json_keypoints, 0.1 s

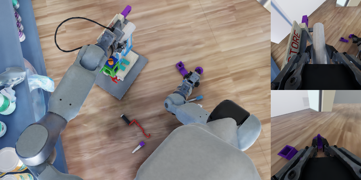R 211 -571 53, 10 -91 -39, -99 -11 0, 12. L 538 -307 365, 21 -66 -72, -98 -17 -14, 43. Camera 116 44 1433, 19 -20 -96, -72 -69 0
{"right": {"points": [198.8, -461.4, 100.2, 226.8, -569.3, 52.9, 195.4, -572.8, 53.0]}, "left": {"points": [512.5, -227.0, 451.5, 507.4, -311.9, 361.1, 569.2, -301.2, 369.8]}}

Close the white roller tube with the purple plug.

{"right": {"points": [198.5, -462.2, 119.7, 221.1, -570.8, 72.8, 201.2, -573.1, 72.8]}, "left": {"points": [512.6, -227.0, 451.6, 528.5, -308.2, 364.1, 548.0, -304.9, 366.8]}}
